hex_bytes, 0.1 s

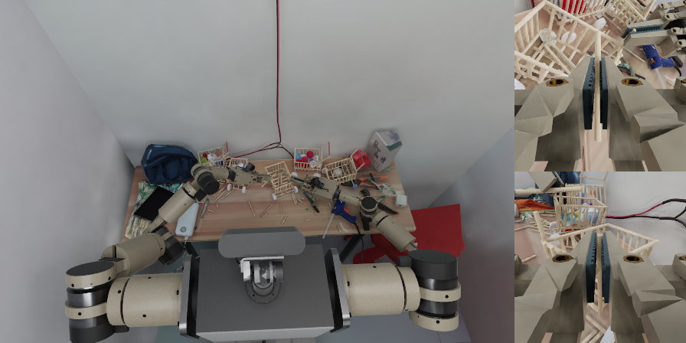R 137 1133 657, -84 24 49, 49 -7 87, 3. L 23 1107 651, 77 58 25, 56 -45 -70, 3. Camera 1267, -1 85 52, 100 2 0

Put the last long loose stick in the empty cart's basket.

800800800800800800F9F8357EA832828821771FFF
